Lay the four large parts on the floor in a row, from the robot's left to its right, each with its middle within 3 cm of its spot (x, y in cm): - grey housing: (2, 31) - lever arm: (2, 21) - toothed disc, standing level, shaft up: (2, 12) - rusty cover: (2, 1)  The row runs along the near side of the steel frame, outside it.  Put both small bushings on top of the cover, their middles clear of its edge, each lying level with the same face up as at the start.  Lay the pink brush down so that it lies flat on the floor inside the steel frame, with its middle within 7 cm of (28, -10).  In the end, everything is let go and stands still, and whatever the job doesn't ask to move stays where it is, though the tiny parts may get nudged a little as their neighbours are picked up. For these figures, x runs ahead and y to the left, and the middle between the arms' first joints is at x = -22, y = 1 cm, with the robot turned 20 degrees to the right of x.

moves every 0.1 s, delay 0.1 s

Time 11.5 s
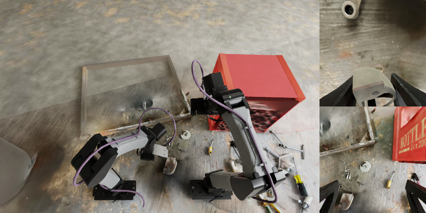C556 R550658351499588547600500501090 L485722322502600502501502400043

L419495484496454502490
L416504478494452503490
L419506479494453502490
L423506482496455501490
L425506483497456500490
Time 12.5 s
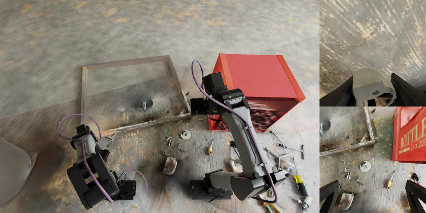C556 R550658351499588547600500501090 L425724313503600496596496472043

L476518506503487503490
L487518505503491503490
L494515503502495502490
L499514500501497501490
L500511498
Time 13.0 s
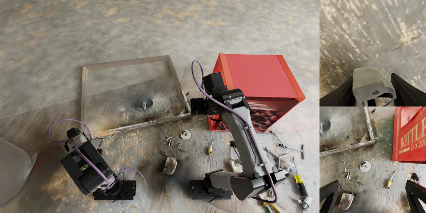C556 R550658351499588547600500501090 L417730315500600499599500487043

L501510497
L502507496
L503506495
L503505495
L503505495
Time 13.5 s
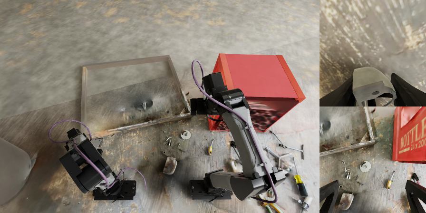C556 R550658351499588547600500501090 L416731315500600500599500487043

L504505495
L504505494
L503504495
L502502497
hold
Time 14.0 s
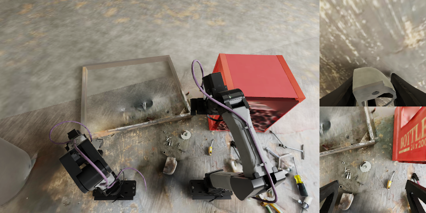C556 R550658351499588547600500501090 L417732314501600499599499488043

hold
hold
L500499500500500500519
L500499500500500500519
L500493500500500500516
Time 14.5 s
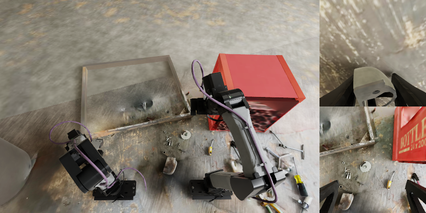C556 R550658351499588547600500501090 L417732314501600499599499488060

L500488500
L500473500
L498458502
L500445503
L506441500500498500500
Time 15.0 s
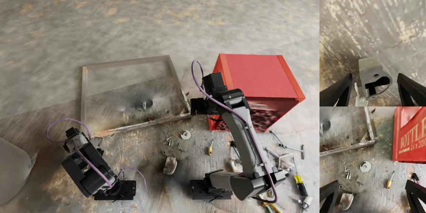C556 R550658351499588547600500501090 L416723315499600501599501489061

L535455499498494498500
L561470499496490496500
L580487500496487496500
L582496498496480497500
L580503498496475497471
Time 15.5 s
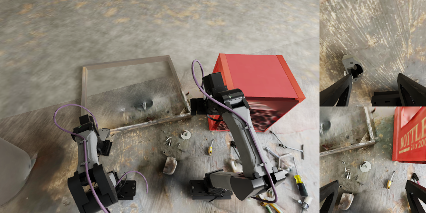C556 R550658351499588547600500501090 L438711320499600502599501488061

L577504501497471499471
L575503506498469500484
L575503510499468500500
L575500517502468500500
L579498522505469499500
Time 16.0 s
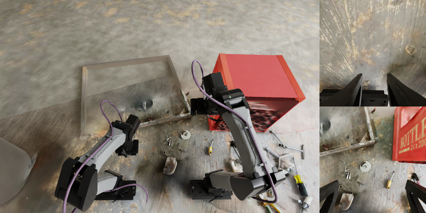C556 R550658351499588547600500501090 L469714319497600495600503508033

L581499522505471498500
L582500521505473498500
L576505518504475498500
L569510516504477498500
L547518511503481498500
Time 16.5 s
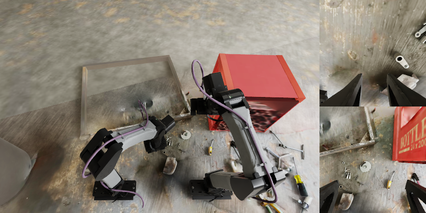C556 R550658351499588547600500501090 L498716325498600497595502530033

L529524508502486498500
L513519505502491499500
L507515504501495499500
L503509502
L501506500
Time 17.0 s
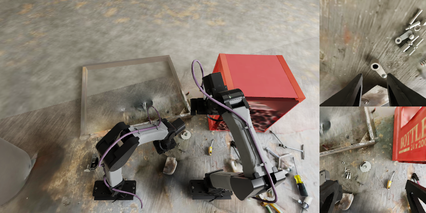C556 R550658351499588547600500501090 L508724327501600499590500543033

L500504499
L499503498
L498503498
L498503498
L498503498
L498502498
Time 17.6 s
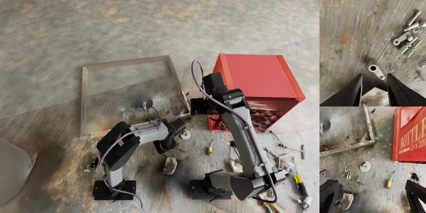C556 R550658351499588547600500501090 L508724327501600499590500544033

hold
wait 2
L500503498
L501507496
L501511496
L503513498
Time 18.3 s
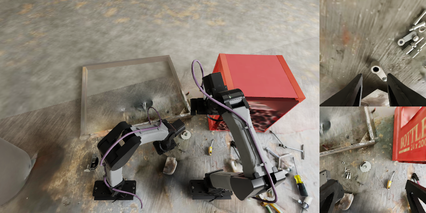C556 R550658351499588547600500501090 L507726326499600498590502544033

L504512500
L505510502
L505508502
L505506502
L505504502
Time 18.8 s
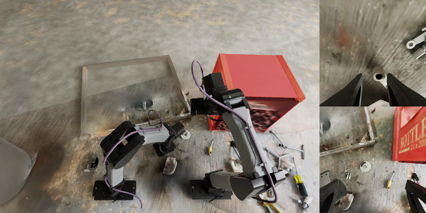C556 R550658351499588547600500501090 L507730326499600498590502544033

L504502502
L504501501
L503500501
L502500501
L502500501
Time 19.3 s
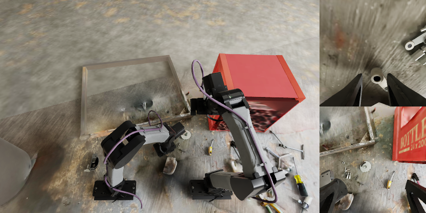C556 R550658351499588547600500501090 L507731326499600498590501544033

L502500500
hold
hold
hold
hold
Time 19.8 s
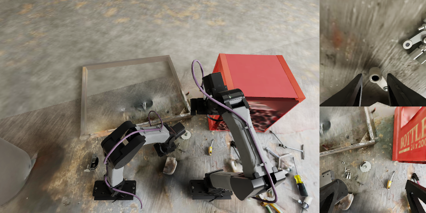C556 R550658351499588547600500501090 L508731326500600499590500544033

hold
L500500501501500500473
L500500501501500500473
L500500500500500500488
L500500500500500500491
L500500500500500500491
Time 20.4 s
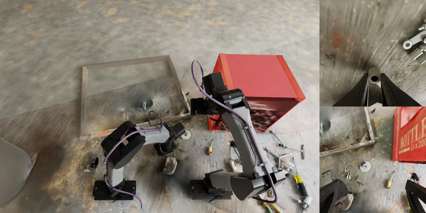C556 R550658351499588547600500501090 L508731326500600499590500544016

L500500500500500500491
L500499501
L500498501
L500490503
L500482506
L492470507
L485458507
L460461503
L439468498
L422483491
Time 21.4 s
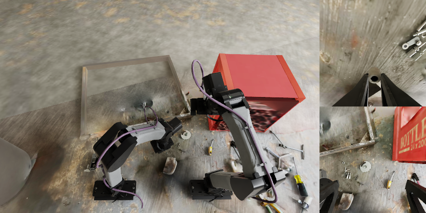C556 R550658351499588547600500501090 L499721328502600500589498546016

L416494487499503502490
L420498488499505501490
L422498490500507500490
L423498491501508500490
L423498491501510500490
